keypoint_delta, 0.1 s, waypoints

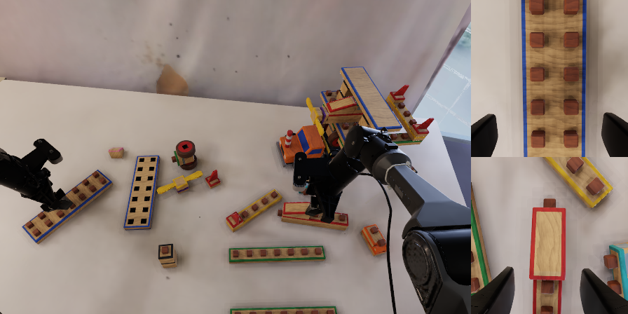R 176 642 363, -26 97 2, 15 2 99, 49. L -440 668 397, 15 97 21, 77 1 -63, 82. Camera 733, 0 79 61, 100 0 0

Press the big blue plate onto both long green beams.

R501501498497499498499498507 L505530503506498495499501500
